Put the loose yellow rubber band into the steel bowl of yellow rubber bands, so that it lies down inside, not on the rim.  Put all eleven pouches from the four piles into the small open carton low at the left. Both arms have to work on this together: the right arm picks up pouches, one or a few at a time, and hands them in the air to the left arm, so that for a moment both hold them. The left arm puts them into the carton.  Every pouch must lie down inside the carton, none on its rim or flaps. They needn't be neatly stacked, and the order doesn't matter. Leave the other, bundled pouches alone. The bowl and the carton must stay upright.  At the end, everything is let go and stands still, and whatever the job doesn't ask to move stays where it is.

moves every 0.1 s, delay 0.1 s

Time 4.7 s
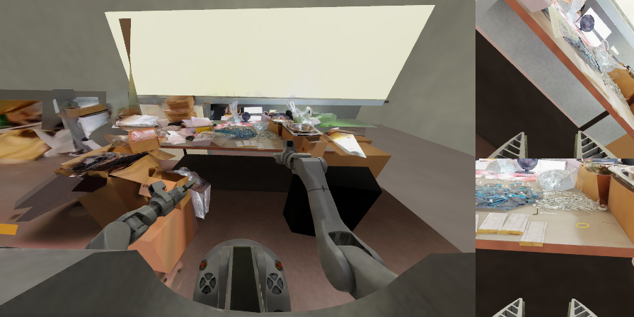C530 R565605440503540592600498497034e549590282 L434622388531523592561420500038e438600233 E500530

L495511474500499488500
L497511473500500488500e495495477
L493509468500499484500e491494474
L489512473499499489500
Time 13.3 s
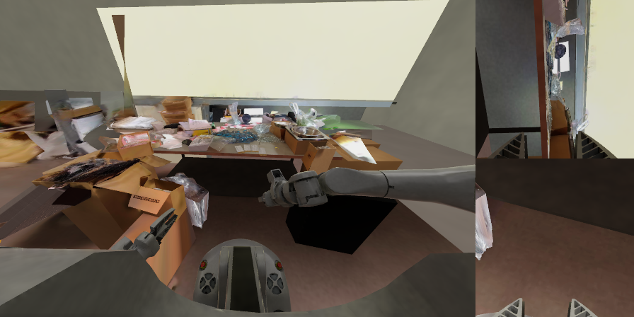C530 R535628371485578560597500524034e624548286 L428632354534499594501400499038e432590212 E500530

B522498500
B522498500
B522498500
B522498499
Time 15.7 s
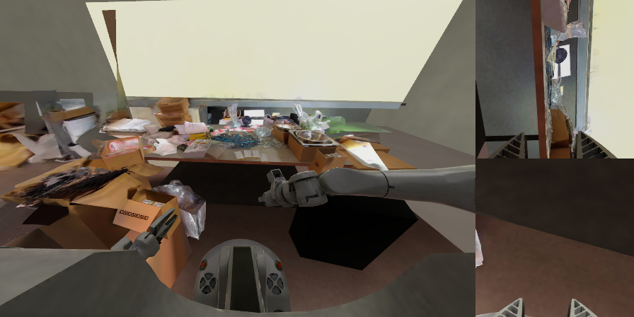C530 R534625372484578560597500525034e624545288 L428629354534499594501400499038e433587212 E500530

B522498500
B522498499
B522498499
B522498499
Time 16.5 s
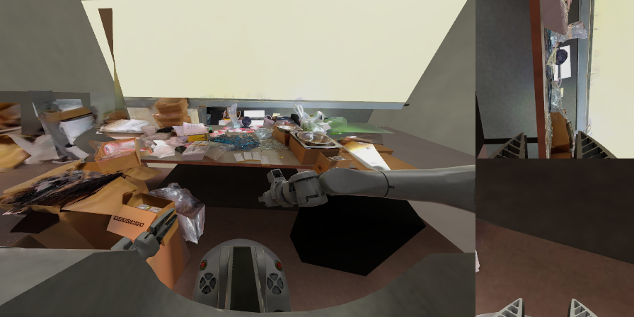C530 R535629370484578560597500525034e625549286 L428633353534499594501400499038e433591211 E500530

B521499499
B522499500
B522498500
B522498500
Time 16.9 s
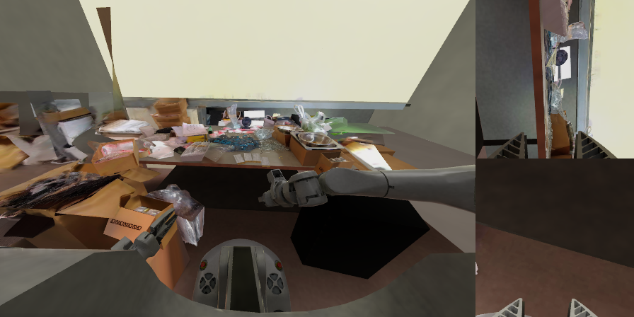C530 R534628370484578560597500525034e624548286 L427632352534499594501400499038e432590211 E500530

B522498500
B522498499
B522498499
B522498500
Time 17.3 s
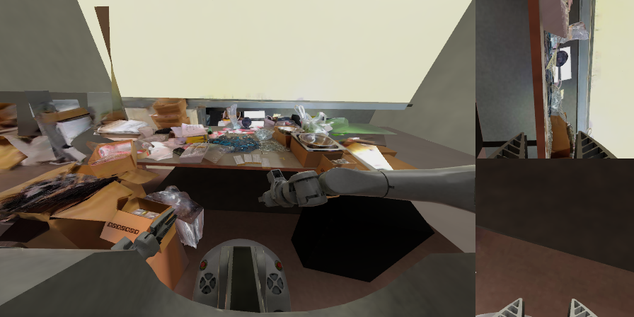C530 R537633370484578560597500525034e627553286 L431637352533499594501400499038e436595210 E500530

B522498500
B522498499
B522498499
B522498500
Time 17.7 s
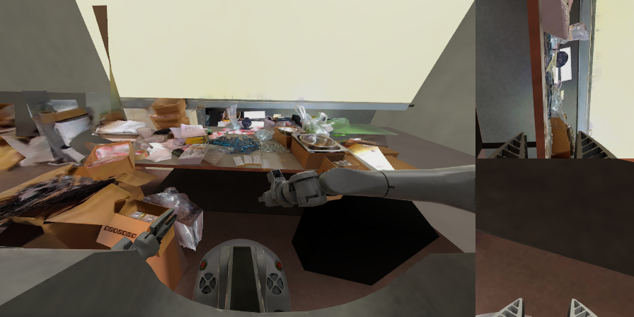C530 R535630369485578560597500524034e624550284 L428633352534499594501400499038e432592210 E500530

B522498500
B522498499
B521499499
B521499500
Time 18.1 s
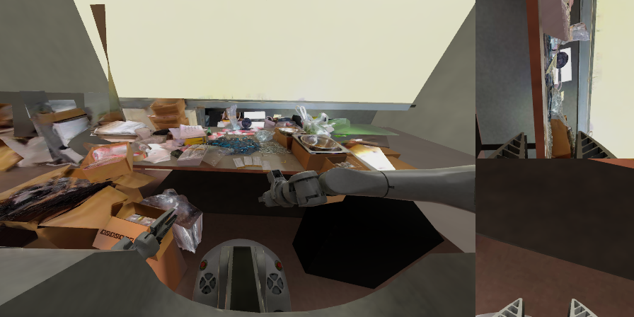C530 R534628372485578560597500524034e623548287 L427632356535499594501400499038e431590214 E500530

B521499500
B522498499
B522498499
B522498500
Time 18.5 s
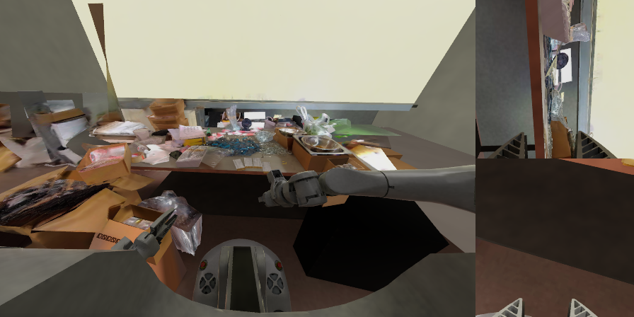C531 R533631372485578560597500525034e623550288 L427634355534499594501400499038e431592213 E500530

B522498500
B522498499
B522498499
B522498500
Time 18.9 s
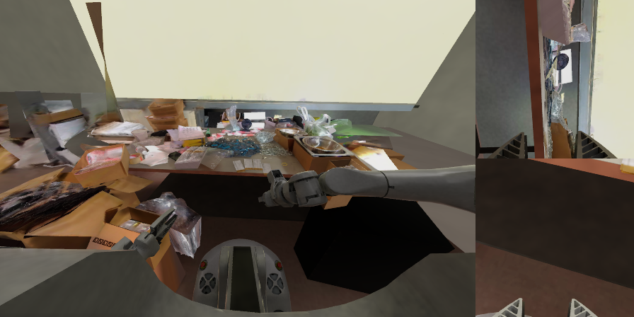C531 R530629371484578560597500525034e620549287 L423632354534499594501400499038e428590212 E500530

B522498500
B522498499
B522498499
B522498500
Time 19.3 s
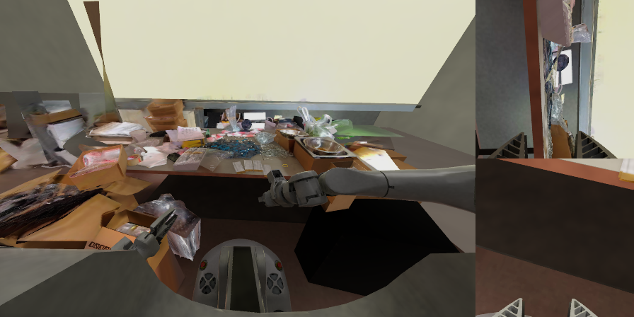C530 R533630371485578560597500524034e623550286 L426633354534499594501400499038e431592212 E500530

B522498500
B522498500
B522499499
B521499499
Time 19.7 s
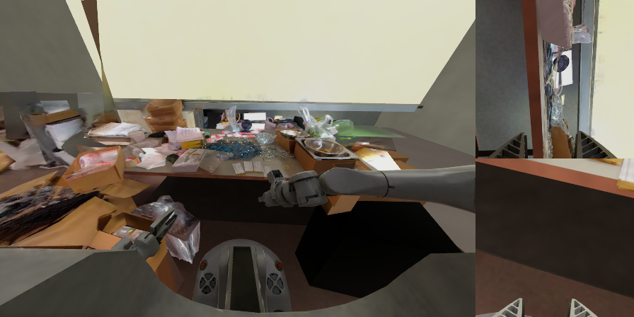C530 R533629371484578560597500525034e624549287 L427632353533499594501400499038e432591211 E500530

B521499500
B521498500
B522498499
B522498499
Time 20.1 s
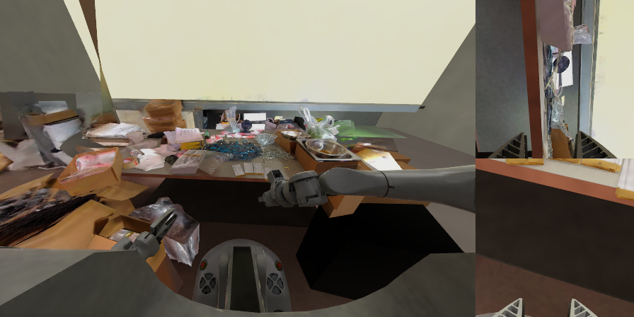C531 R534629372485578560597500524034e623549286 L427632356535499594501400499038e430590214 E500530

B522498499
B522498500
B522498500
B522498499
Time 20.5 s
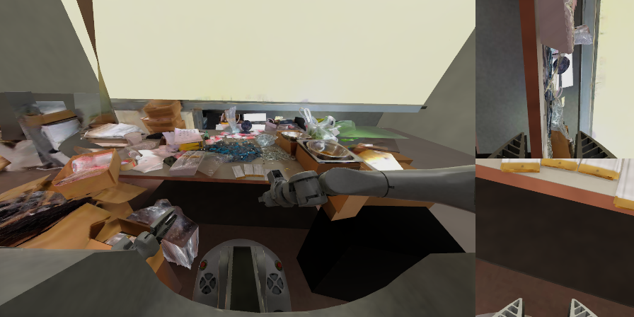C530 R534628373484578560597500526034e624548289 L427632355533499594501400499038e433590213 E500530

B522498500
B522498500
B522498499
B522498499
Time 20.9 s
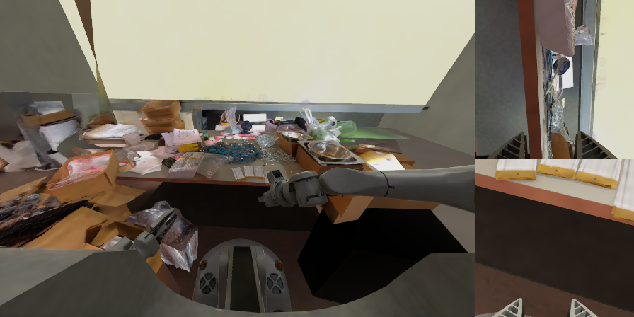C530 R537629371485578560597500525034e626549287 L430633354534499594501400499038e434591212 E500530

B522498500
B522499500
B522499499
B522498499
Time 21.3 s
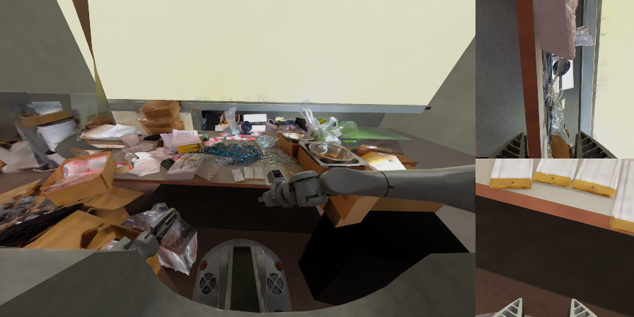C531 R534631370484578560597500525034e624551285 L427634352533499594501400499038e432592210 E500530

B522498500
B521498500
B521498499
B521498499
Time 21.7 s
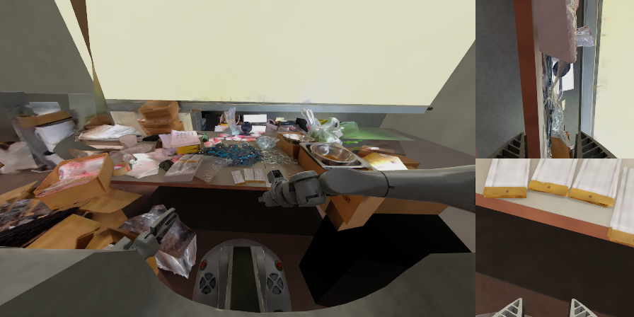C531 R533630372484578560597500525034e623549288 L426633354533499594501400499038e432591212 E500530

B522498500
B522498500
B522498499
B522498499
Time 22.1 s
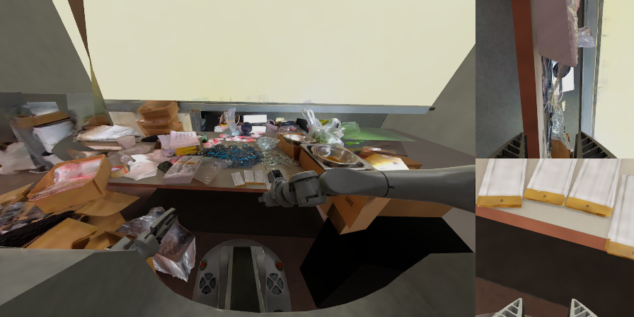C530 R532629376484578560597500525034e622549292 L426632359534499594501400499038e431590217 E500530

B522499500
B522499500
B522499500
B522498499
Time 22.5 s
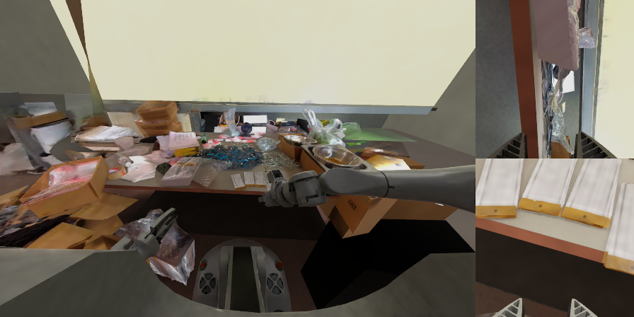C531 R538634371485578560597500524034e628554286 L431638354534499594501400499038e436596212 E500530

B522498500
B522498500
B522498499
B517498499
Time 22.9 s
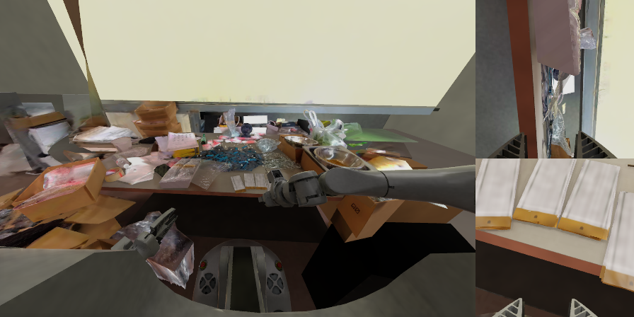C530 R532627370485578560597500525034e622547285 L425631353534499594501400499038e430589211 E500530

B512498500
B507498500
hold
hold
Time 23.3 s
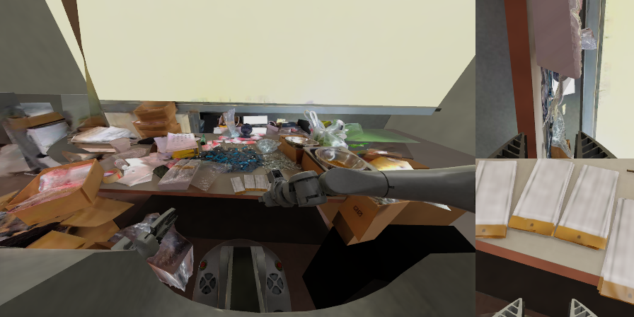C531 R533632368484578560597500525034e623552284 L427635350534499594501400499038e432594208 E500530

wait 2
R497500505
R494500509
R487501520
R481500528
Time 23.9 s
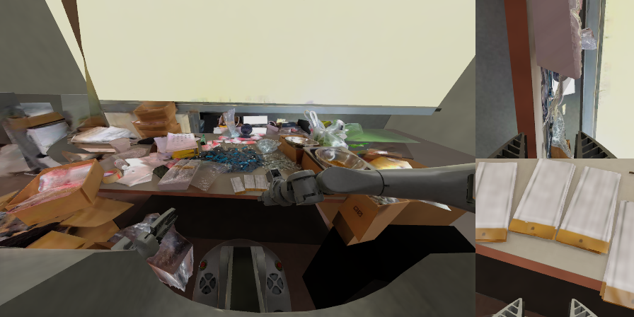C531 R531633371485579560597500525034e621552287 L427635350534499594501400499038e432594208 E500530

R485499522e485496524
R484499521e485493524
R480497529
R478498532
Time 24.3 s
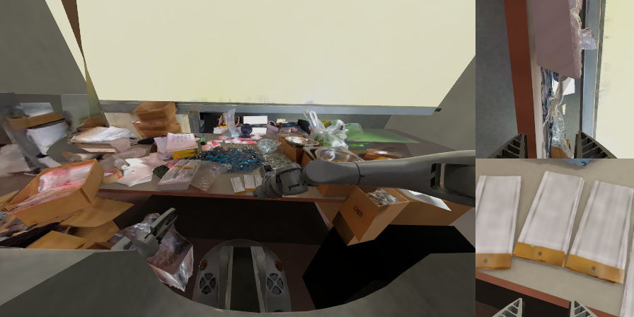C531 R524633383485578560597500524034e613552297 L427635350534499594501400499038e432594208 E500530

R478501529
R476499531
R477499529e475491526
R477499529e474488525
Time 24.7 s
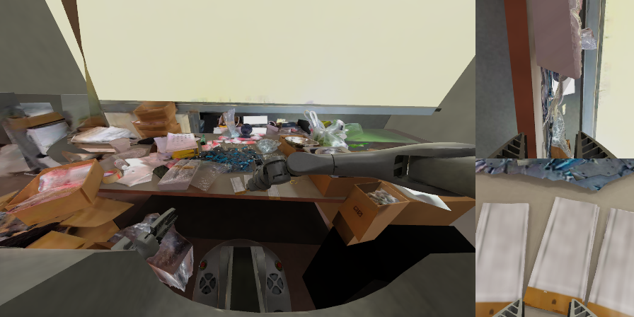C531 R517635392485579560597500525035e605552305 L427635350534499594501400499038e432594208 E500530

R477496534
R477498531
R477501528
R476500529
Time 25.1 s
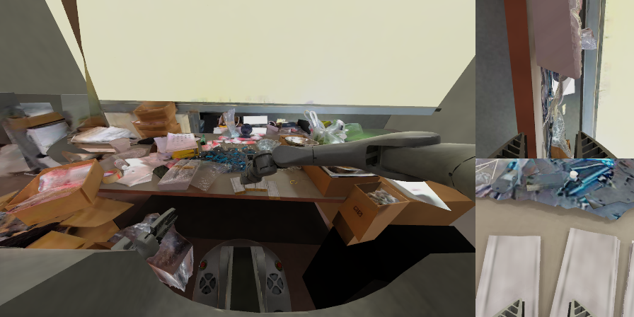C531 R510635405485578560597500524035e594549313 L427635350534499594501400499038e432594208 E500530

R477499529e469492517
R477500528e467491516
R478498530
R479499526500499500500
